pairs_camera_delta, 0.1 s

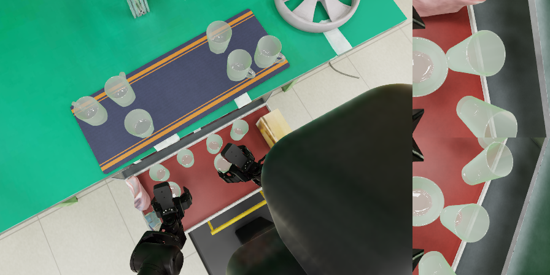R 76 84 961, -46 -17 87, 59 -79 16, 98. L -131 205 984, -18 -38 91, 95 -31 6, 99. Camera 828, 0 -20 -98

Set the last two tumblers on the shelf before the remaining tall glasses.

R: position x=+5 y=-30 z=-40 rotation rx=+0.4 ry=+0.0 rz=+0.9 grip=-1 | L: position x=-1 y=-5 z=-26 rotation rx=+0.1 ry=+0.1 rz=+0.0 grip=-1
